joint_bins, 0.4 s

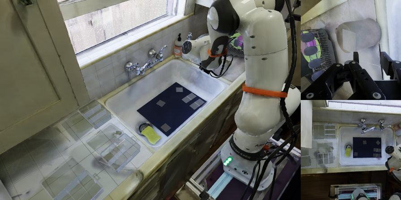R joints -8 28 -25 -123 -80 144 52, 449 -426 127, -9 -78 -61, 12 60 -79, 41. Camera -49 565 868, 51 -46 -73, -67 -74 0

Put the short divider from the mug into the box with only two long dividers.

143 150 124 133 110 100 158 119
